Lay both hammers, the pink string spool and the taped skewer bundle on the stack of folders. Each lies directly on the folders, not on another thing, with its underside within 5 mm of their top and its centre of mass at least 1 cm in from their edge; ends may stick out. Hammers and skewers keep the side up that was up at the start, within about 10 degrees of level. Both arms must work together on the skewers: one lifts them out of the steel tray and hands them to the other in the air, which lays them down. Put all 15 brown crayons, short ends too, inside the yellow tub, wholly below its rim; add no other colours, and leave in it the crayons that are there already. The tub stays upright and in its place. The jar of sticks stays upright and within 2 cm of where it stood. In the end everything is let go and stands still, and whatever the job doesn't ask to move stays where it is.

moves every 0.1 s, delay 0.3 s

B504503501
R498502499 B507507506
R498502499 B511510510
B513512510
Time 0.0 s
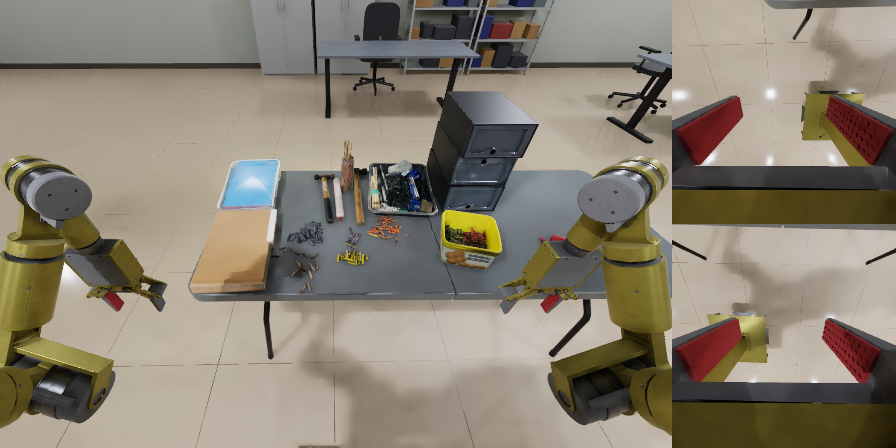C543 R602651337498600500600502503084e615622294 L388652339500600499600500500085e377622294 E500543

B514513512
B514513513
B514513513
B515513513
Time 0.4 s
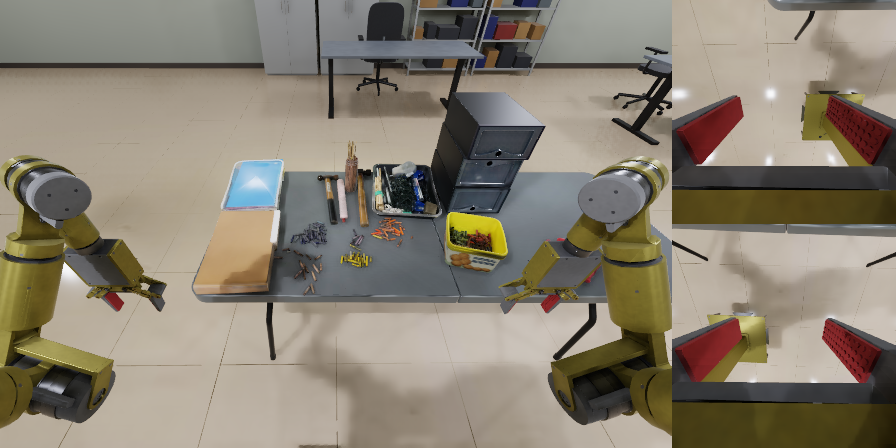C543 R607649337498600500600502503084e620620294 L392650338500600499600500501085e382619293 E500543

B515513513
B515514513
B514514513
B514514513
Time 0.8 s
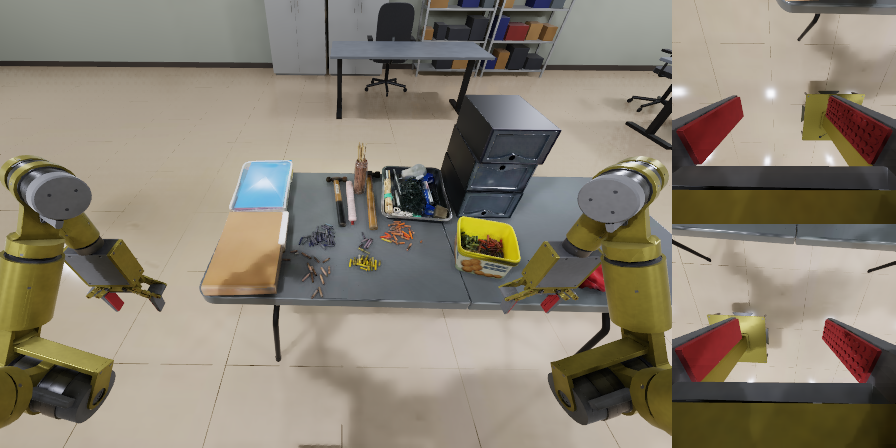C543 R604649338498600499600502504084e616620295 L389649338500600499600500501085e379619293 E500543

B514513513
B514513513
B514513514
B515513514
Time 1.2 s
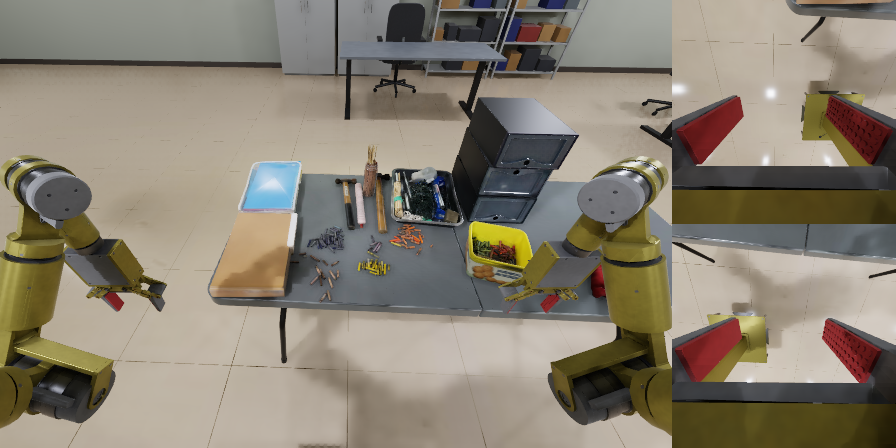C543 R605647335498600499600502503084e618618292 L391648337500600499600500500085e380617292 E500543

B515513513
B515513513
B514513513
B514513513
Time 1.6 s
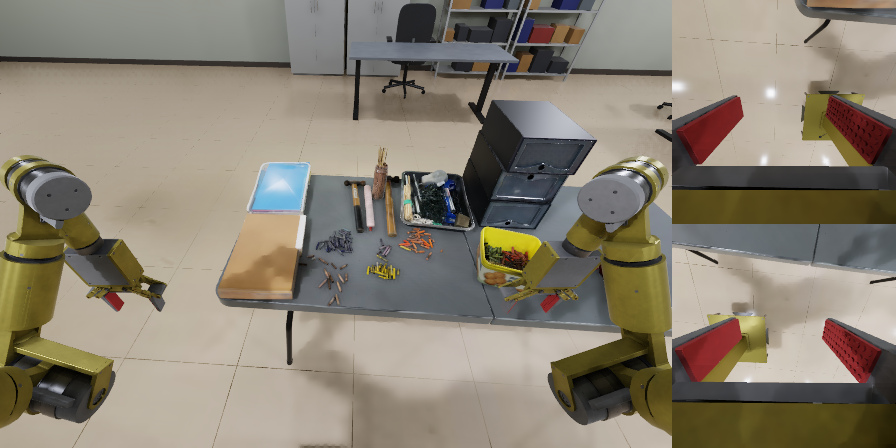C544 R603651336498600499600502502084e615622292 L388652339500600499600500499085e377621294 E500543

B514513514
B514513514
B515513513
B515513513
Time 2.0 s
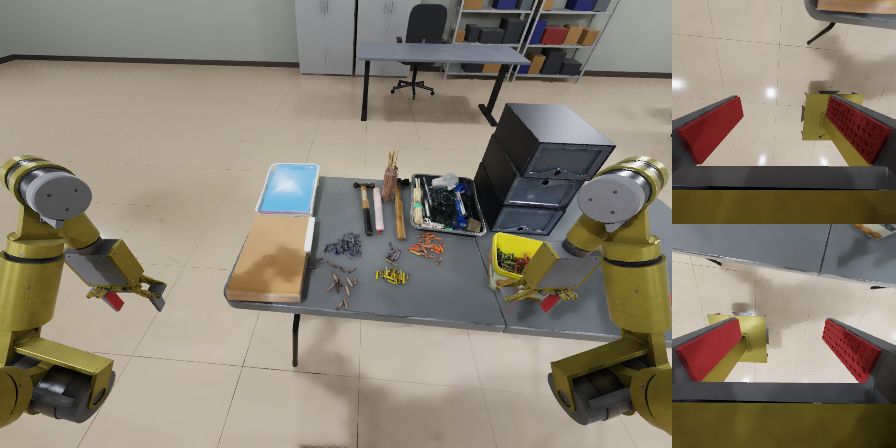C543 R598649338498600499600502504084e610620295 L383650338500600499600500501085e373619293 E500543

B515513513
B514514513
B514514513
B514514513
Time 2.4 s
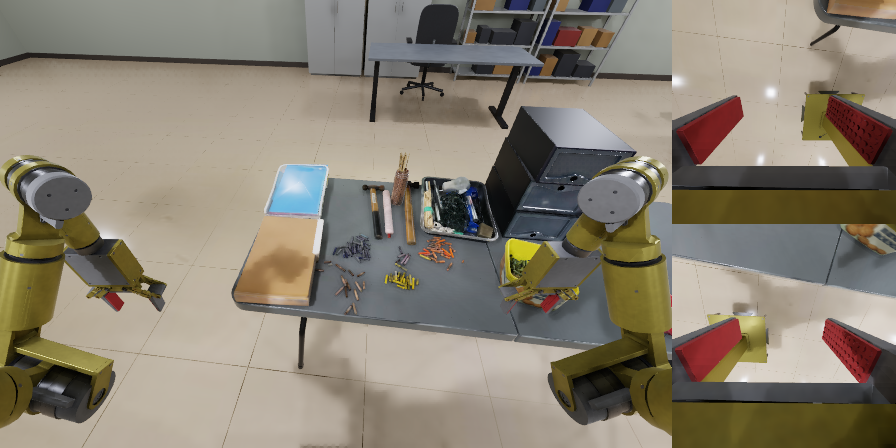C543 R605649340498600499600502505084e618620297 L390650338500600499600500502085e380619293 E500543

B515513513
B515513513
B515513513
B514513513
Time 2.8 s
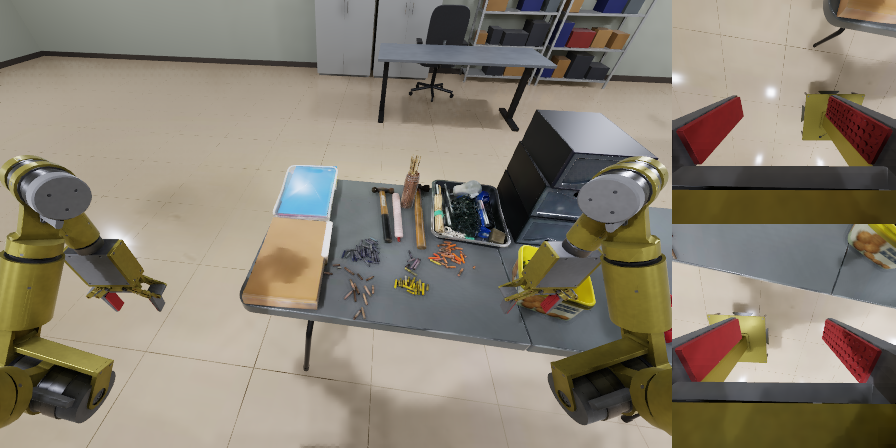C543 R603649336498600499600502504084e616620293 L388649335500600499600500501085e378619290 E500543

B514513513
B514513513
B514513513
B515513513
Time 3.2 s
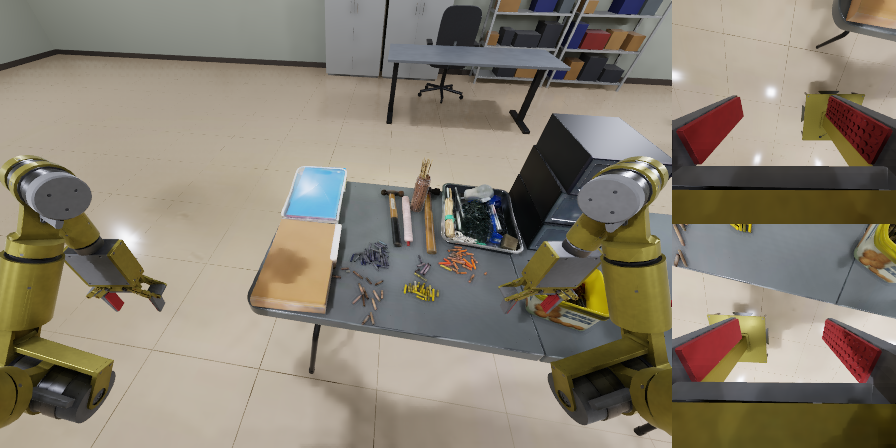C542 R604648339498600499600502504084e617619297 L389648340500600499600500501085e379618295 E500543

B515513513
B515513513
B514513513
B514513514
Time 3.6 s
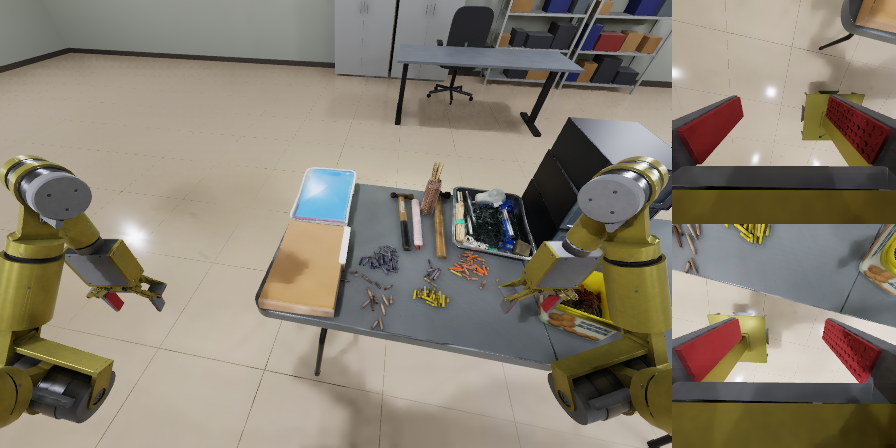C543 R606649333498600499600502503084e618620290 L391649334500600499600500500085e380619290 E500543

B514513513
B514513513
B515513513
B515513513
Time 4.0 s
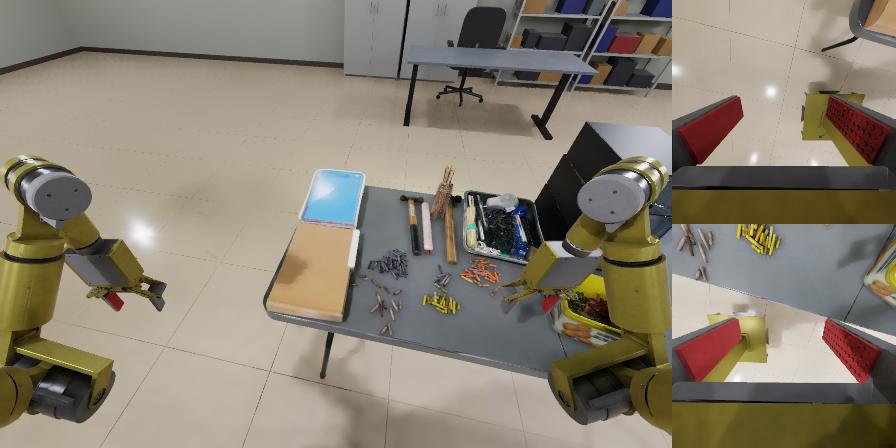C543 R607652337498600499600502504084e619623294 L392653337500600499600500501085e382623292 E500543

B515513514
B515513514
B514513513
B514513513
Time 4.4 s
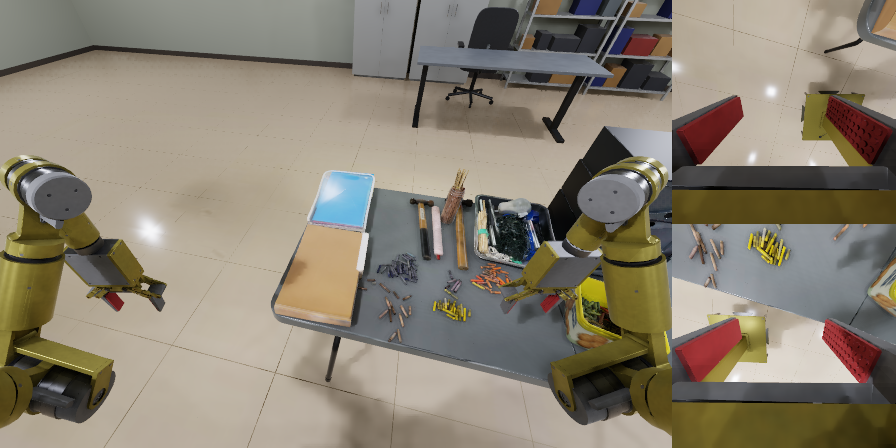C543 R604644336498600499600502503084e616616293 L389645338500600499600500500085e379615293 E500543

B514513513
B514513513
B515513513
B515513513
